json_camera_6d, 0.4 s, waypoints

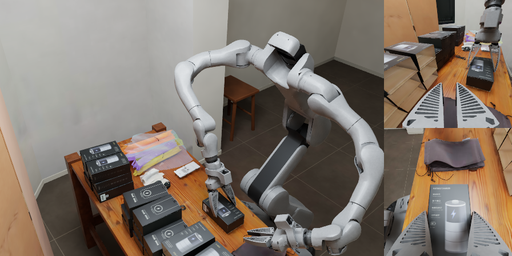R 149 368 1735, 25 94 24, -81 34 -48, 102. L 227 431 1514, -78 15 61, 49 -46 74, 30. Base. Head 0 49. Camera 1353, 0 -83 -56
{"right": {"position": [0.149, 0.368, 1.735], "rotation": [0.529, 0.072, -0.846, -0.811, 0.336, -0.478], "gripper": 0.102}, "left": {"position": [0.227, 0.431, 1.514], "rotation": [-0.390, -0.875, -0.285, 0.492, -0.460, 0.739], "gripper": 0.030}, "base": [0.000, 0.000, 0.000], "head": [0.000, 0.856]}

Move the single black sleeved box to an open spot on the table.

{"right": {"position": [0.149, 0.373, 1.739], "rotation": [0.529, 0.070, -0.846, -0.810, 0.339, -0.478], "gripper": 0.099}, "left": {"position": [0.228, 0.431, 1.513], "rotation": [-0.390, -0.876, -0.284, 0.490, -0.458, 0.742], "gripper": 0.000}, "base": [0.000, 0.000, 0.000], "head": [0.000, 0.855]}
